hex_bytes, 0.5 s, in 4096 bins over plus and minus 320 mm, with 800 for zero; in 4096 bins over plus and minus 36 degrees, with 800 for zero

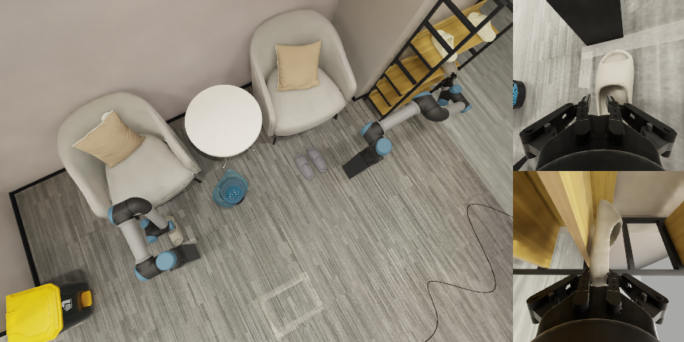R 1650 1952 1340, 44 1 90, 0 -100 1, 20. L -741 2354 89, 49 87 -10, -80 40 -46, 32. Camera 1869, 0 97 25, 100 0 0

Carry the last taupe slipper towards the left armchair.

7F48177F2800800800FFE8008008008008008009E2
